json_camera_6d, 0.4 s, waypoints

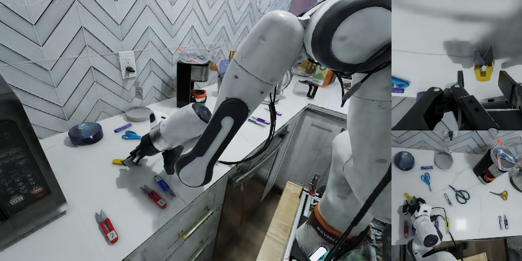R -235 99 670, -74 43 52, -27 51 -81, 48. Camera 478, 5 -84 -53
{"arm": {"position": [-0.235, 0.099, 0.670], "rotation": [0.614, 0.744, 0.264, -0.271, 0.513, -0.815], "gripper": 0.048}}

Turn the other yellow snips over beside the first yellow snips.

{"arm": {"position": [-0.230, 0.108, 0.671], "rotation": [0.582, 0.767, 0.271, -0.279, 0.502, -0.819], "gripper": 0.048}}
